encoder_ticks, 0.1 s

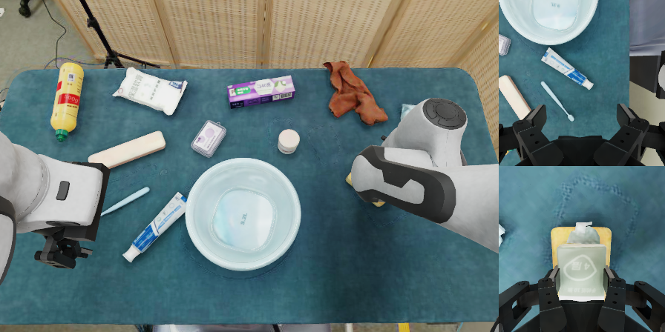R joints -15 26 9 -126 -8 151 83, 550 -302 48, 0 0 -100, -78 62 0, 47. L joints 1 -41 1 -153 -1 113 45, 334 254 320, 1 -2 -100, -100 -3 -1, 85. Camera 244 -9 852, 37 3 -93, 9 -100 0
1879,2343,2145,614,1960,3768,2997,47,2055,1583,2056,304,2035,3336,2565,85

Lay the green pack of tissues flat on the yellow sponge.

1882,2347,2142,616,1956,3772,3000,7,2055,1583,2056,304,2035,3336,2565,85
